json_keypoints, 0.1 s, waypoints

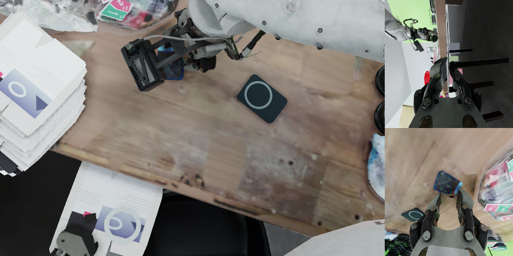R 387 95 12, -8 15 -99, 91 42 -1, 37. L 99 255 -18, 82 -55 -16, -16 5 -99, 1. Camera 151 208 834, 14 -15 -98, -2 -99 15
{"right": {"points": [396.2, 77.2, 130.4, 361.4, 82.7, 12.2, 412.9, 106.7, 11.9]}, "left": {"points": [1.3, 321.1, 1.1, 97.5, 255.1, -29.0, 101.1, 254.1, -7.9]}}

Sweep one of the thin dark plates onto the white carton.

{"right": {"points": [380.5, 84.6, 130.2, 345.0, 90.8, 12.4, 395.8, 114.5, 11.7]}, "left": {"points": [0.3, 320.2, 2.1, 96.7, 254.1, -27.2, 99.9, 253.2, -7.4]}}
